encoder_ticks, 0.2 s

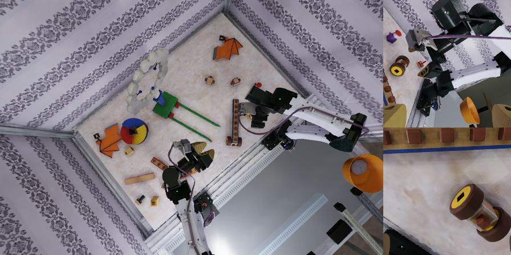R joints 17 72 57 -74 -4 -25, 179 -235 116, -4 6 -100, 68 -73 -7, 91. L joints -17 68 35 28 74 -52, 214 60 267, -5 -100 -3, -53 0 85, 66. Camera 259 98 950, 9 -6 -99, -65 -76 -1
2246,2873,2692,1203,2001,1762,91,1851,2827,2451,2366,2887,1452,66

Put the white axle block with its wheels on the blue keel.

2186,2853,2669,1216,2026,1874,92,1851,2827,2451,2366,2887,1452,66
